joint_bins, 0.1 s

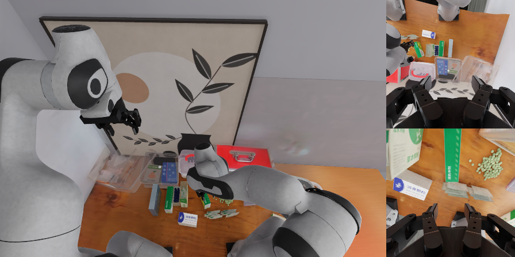R joints 35 -18 -5 -153 5 115 -33, 254 -60 199, -35 -9 -93, 26 -96 -1, 48. L joints -24 -28 15 -87 8 61 128, 322 251 681, 1 0 -100, 0 100 0, 72. Camera -76 32 1139, 65 -3 -76, -6 -100 -1

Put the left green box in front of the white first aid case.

128 127 128 128 128 127 128 144 128 128 128 128 128 128 128 215
